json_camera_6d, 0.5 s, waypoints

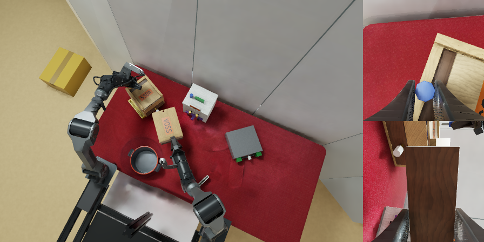R -40 97 1151, -32 -83 46, -9 -46 -89, 38. L -250 -217 1235, 28 -21 94, 86 49 -14, 16. Camera 1290, -1 -27 -96
{"right": {"position": [-0.040, 0.097, 1.151], "rotation": [-0.944, 0.323, -0.068, -0.092, -0.456, -0.885], "gripper": 0.038}, "left": {"position": [-0.250, -0.217, 1.235], "rotation": [0.431, -0.844, -0.319, 0.859, 0.492, -0.142], "gripper": 0.016}}

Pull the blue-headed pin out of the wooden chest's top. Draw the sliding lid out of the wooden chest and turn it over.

{"right": {"position": [-0.039, 0.096, 1.149], "rotation": [-0.908, 0.139, -0.394, 0.264, -0.539, -0.799], "gripper": 0.027}, "left": {"position": [-0.250, -0.216, 1.238], "rotation": [0.430, -0.846, -0.316, 0.860, 0.490, -0.141], "gripper": 0.004}}
